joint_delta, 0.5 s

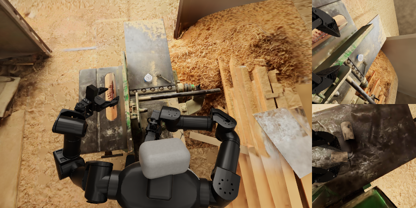R joints -72 -21 95 -110 5 9 82, 238 51 11, -30 6 -95, 19 98 0, 34. L joints -7 39 27 -142 36 89 -31, 463 292 201, 71 -41 -57, -50 -86 0, 77. Camera 64 24 1174, 34 2 -94, 8 -100 1

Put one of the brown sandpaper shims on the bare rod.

R464429447452452538532466 L500500500500500500500501
